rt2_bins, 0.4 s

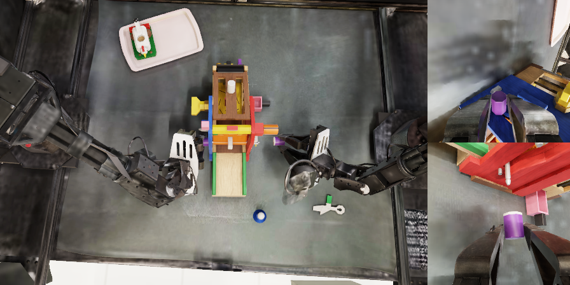R -10 -129 58, 48 72 -50, 72 1 70, 19. L -21 73 55, 68 -22 -70, 72 3 70, 19. Camera -225 26 863, 25 2 -97, 5 -100 0

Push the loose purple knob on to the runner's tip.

0 126 138 127 128 125 132 254 128 128 128 128 128 128 255
